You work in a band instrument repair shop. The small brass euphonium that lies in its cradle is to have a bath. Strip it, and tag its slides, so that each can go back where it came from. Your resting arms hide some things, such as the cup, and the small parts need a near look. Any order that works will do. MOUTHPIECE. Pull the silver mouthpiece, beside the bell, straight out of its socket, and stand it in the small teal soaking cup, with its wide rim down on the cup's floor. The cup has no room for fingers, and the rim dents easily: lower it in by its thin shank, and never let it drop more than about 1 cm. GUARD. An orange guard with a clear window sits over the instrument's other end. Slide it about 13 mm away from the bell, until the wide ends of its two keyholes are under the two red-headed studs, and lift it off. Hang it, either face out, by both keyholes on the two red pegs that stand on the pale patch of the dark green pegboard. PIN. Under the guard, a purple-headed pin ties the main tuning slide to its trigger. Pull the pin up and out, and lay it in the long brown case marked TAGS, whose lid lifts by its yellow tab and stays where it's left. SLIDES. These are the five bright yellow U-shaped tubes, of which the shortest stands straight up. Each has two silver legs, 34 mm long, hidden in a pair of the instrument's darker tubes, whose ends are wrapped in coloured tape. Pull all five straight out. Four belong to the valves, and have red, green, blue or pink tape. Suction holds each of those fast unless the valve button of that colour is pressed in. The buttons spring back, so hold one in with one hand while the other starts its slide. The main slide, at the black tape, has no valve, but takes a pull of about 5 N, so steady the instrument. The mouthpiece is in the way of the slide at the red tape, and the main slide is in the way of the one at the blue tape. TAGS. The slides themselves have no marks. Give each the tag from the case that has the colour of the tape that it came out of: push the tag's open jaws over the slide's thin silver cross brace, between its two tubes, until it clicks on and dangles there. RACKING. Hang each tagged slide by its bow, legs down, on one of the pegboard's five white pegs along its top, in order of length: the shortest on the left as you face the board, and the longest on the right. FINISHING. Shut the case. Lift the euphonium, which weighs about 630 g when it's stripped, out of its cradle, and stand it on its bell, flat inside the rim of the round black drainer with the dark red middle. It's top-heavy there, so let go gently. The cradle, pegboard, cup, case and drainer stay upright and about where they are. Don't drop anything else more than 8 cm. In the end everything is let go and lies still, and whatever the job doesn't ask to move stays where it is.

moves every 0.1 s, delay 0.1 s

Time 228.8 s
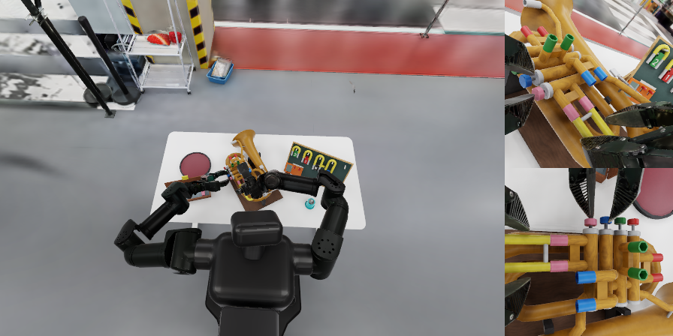C562 R486826393480590539589500546059e578754350 L464823408564557552512560421026e378767302

L500502498
L500502498
L500502499
L500502499
L500501499
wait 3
R500500500500500500491 L502502500
R500500500500500500491 L504502501
R500500500499500500475 L503502500
R500500500499500500479 L501502499
R500500501500501500486 L501502499
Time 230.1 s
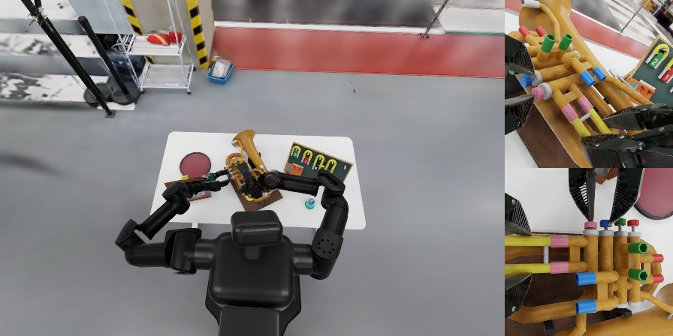C562 R486826393480590539589500546046e578754350 L465823409564557552511560421026e379768302

R500500500500500500487 L501502499
R500500500500500500487 L500502499
R500500500500500500487 L500502499
L501502499
L501502499
L500502499
L500502499
L501502499
L501502499
L500502499
L500502499
L501502499
L501502499
L500502499
L500502499
L501502499
R500500499 L501502499
R500501498 L500502499
R502501496 L500502499
R503501493 L501502499
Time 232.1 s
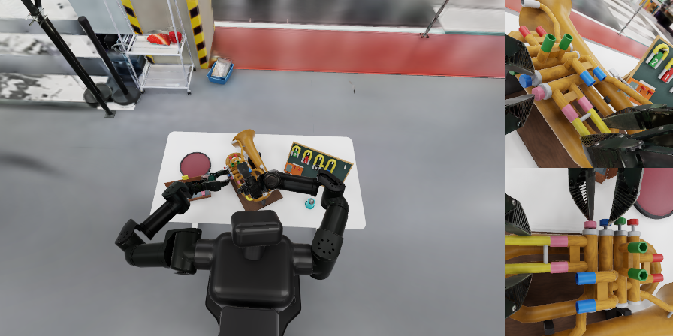C562 R486826393480590539589500545046e579754350 L465823409564557552511560421026e379768302

R504501491 L500502500
R503501493 L500502500
R501501496 L500502500
R500501498 L500502500
